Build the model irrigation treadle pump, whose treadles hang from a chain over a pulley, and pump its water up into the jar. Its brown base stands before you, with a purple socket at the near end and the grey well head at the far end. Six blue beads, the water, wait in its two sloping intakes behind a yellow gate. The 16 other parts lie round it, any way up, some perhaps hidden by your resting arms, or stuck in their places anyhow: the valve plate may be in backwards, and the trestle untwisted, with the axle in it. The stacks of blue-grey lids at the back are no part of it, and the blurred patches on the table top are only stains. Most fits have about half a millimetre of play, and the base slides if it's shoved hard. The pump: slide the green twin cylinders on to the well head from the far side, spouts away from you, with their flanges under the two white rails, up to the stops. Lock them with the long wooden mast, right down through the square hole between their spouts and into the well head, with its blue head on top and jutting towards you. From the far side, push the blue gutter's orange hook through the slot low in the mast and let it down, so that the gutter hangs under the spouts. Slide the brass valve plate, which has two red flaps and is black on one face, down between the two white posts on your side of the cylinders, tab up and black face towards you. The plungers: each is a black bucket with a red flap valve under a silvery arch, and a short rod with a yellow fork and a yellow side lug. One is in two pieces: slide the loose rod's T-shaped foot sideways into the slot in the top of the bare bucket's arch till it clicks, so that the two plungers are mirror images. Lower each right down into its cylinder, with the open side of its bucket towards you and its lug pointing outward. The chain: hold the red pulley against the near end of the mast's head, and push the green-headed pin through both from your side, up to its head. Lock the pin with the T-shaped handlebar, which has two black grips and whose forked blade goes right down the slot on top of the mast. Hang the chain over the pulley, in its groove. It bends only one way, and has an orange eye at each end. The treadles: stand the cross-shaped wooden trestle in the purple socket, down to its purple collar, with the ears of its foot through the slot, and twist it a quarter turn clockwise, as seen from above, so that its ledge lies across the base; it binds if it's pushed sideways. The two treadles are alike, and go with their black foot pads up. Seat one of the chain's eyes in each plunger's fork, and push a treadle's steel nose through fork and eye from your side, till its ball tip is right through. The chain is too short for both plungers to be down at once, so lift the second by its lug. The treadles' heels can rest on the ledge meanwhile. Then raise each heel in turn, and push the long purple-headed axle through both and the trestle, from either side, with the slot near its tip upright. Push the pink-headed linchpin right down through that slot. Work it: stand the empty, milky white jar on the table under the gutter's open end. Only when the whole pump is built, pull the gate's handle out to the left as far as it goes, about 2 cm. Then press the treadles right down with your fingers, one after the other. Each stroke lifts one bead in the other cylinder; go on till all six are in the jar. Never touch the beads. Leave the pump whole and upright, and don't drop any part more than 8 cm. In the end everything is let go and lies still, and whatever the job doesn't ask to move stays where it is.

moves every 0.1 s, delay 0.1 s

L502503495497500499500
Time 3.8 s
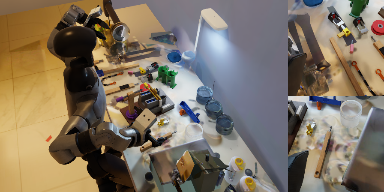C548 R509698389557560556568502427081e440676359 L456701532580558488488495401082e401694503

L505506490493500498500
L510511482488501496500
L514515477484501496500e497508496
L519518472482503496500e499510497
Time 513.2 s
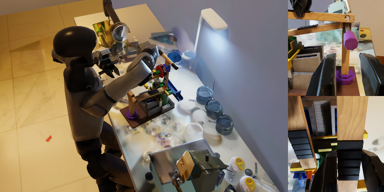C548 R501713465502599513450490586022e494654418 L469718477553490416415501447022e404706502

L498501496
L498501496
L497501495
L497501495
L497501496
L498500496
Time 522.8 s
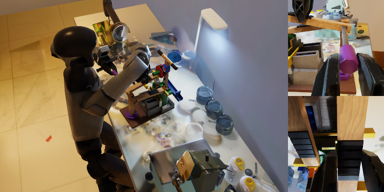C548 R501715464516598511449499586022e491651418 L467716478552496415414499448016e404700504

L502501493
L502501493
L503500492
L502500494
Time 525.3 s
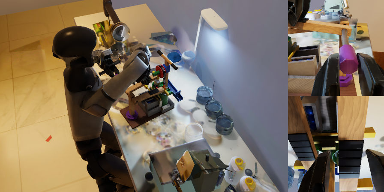C548 R501715464516598511449499586035e491651418 L470717473551496414414499449016e405701505

hold
R498490498
R496480497
R494483487497499505500
R494491478493499509500 L499500500
R495499470490498512500 L498500500
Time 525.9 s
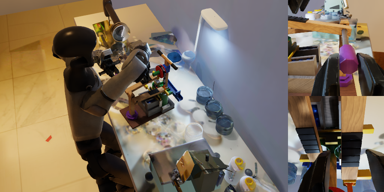C548 R500710462514599509449499586035e490650416 L470717473551496414414499449016e405701505

R496503468490498512500
R497503476493499510500
R497504480494499508500
R498505482494499508500
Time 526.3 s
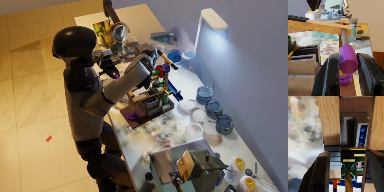C548 R499711452502600499448501585035e493651412 L470717473551496414414498449016e405701505

R498505483494499507500
R498506490497499505500
R498507495
R499508497
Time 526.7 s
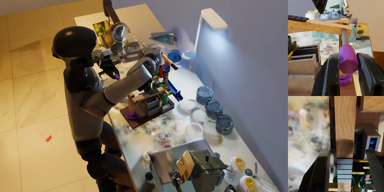C548 R499713448495600494447502585035e494653411 L470717473551496414414499449016e405701505

R500508498
R500507498
R500507498
R499507498
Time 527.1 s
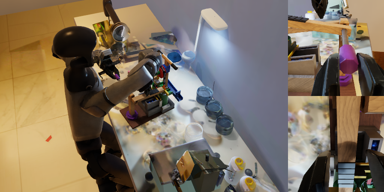C548 R499715447495600494447502585035e495654411 L470717473551496414414499449016e405701505

R499506498
R499504499
R499502499
R498501499
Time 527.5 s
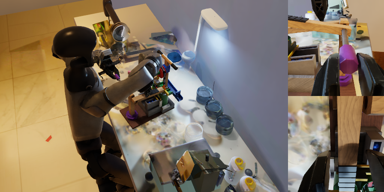C548 R499716447495600494447502585035e496654411 L470717473551496414414499449016e405701505

R498501499
R499501499
hold
hold
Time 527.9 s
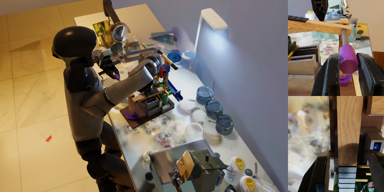C548 R499717447495600494447502585035e496654411 L470717473551496414414499449016e405701505

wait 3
R499503499 L500500498
R499505500 L501500496
R499506499500500499500 L502500494
R500506500 L502501494
R500506499501500498500 L502502494
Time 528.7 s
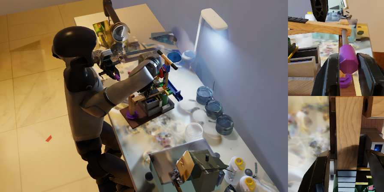C548 R499718447495600494447502585035e496655411 L470716472551496414414499449016e405701505

R500506500 L502502495
R500506499 L502502494
R500506500501499499500 L503502494
R500506500 L503502494
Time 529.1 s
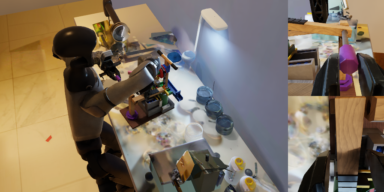C548 R499720447496600495447502585035e496655411 L471716470551496414414499449016e406702505

R500504500 L503502494
L502502494
L502502495
L501502496
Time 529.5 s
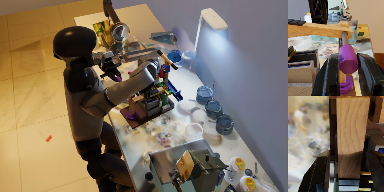C548 R499721447497600495446502584035e496656411 L472716468551495414414499449016e406703505

L501502498
hold
hold
hold
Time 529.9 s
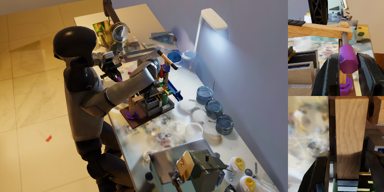C548 R499721447497600495446502584035e496656411 L473716468551495414414499449016e406703505

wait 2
R500500500500500500464
R500500500500500500464
R500500500500500500478
R500500500500500500478
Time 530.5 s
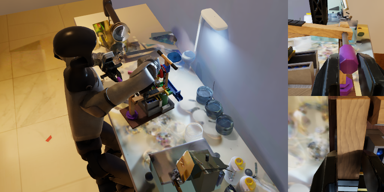C548 R499721447497600496446502584022e496656411 L473716468551495414414499449016e407703505

R500500500500500500478
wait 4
R499499500
R499499500
R498498499499501501490
R498498499
R497497500499501502490
R498497500
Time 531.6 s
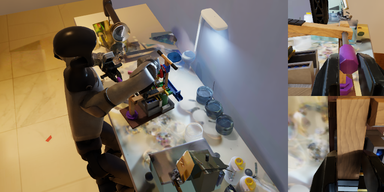C548 R498721447496600495447502585022e496655410 L473716468551496414414499449016e407703505

R498497500499501502490
R498498500
R498498500
R499499500
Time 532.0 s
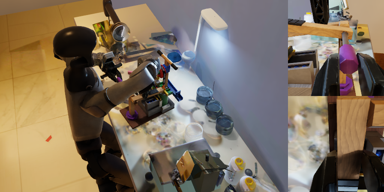C548 R498721447494600494448502585022e496655411 L473716468551496414414499449016e407703505

hold
hold
hold
hold
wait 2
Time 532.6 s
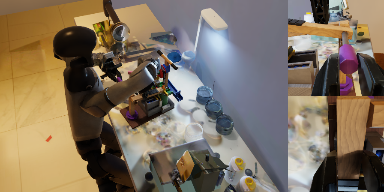C548 R498721447494600494448502585022e496655411 L473716468551496414414499449016e407703505

R499499501 L501500498
R498499501 L502499497
L502499495
R500500500 L500500500
